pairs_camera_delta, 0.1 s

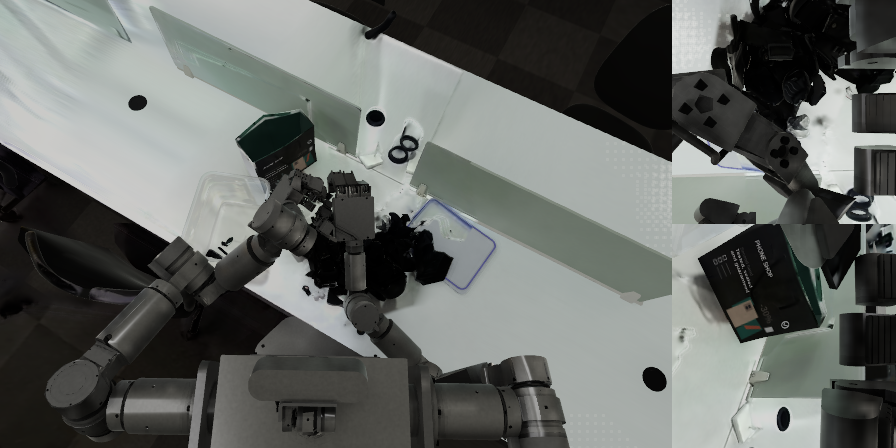R -13 -76 1076, -44 -31 84, -48 87 7, 9, tips -60 -80 123, -62 -100 125, -34 -104 111, -6 -90 63. L -44 -63 1073, 86 16 48, -48 -2 87, 23, tips -58 92 119, -58 119 116, -35 143 124, -11 105 33. Camera 1348, 1 -35 -94

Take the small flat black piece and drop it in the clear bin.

R: position x=+0 y=+0 z=+0 rotation rx=+0.0 ry=+0.1 rz=+0.1 grip=-1 thumb thumb_x=+0 thumb_y=+1 thumb_z=+1 index index_x=+0 index_y=-1 index_z=+1 middle middle_x=+0 middle_y=+0 middle_z=+0 ring ring_x=+0 ring_y=+0 ring_z=+0 | L: position x=+2 y=+1 z=+1 rotation rx=+0.1 ry=-0.2 rz=+0.0 grip=+1 thumb thumb_x=+0 thumb_y=+1 thumb_z=-1 index index_x=+0 index_y=+0 index_z=+0 middle middle_x=+0 middle_y=+0 middle_z=+0 ring ring_x=+0 ring_y=+0 ring_z=+0
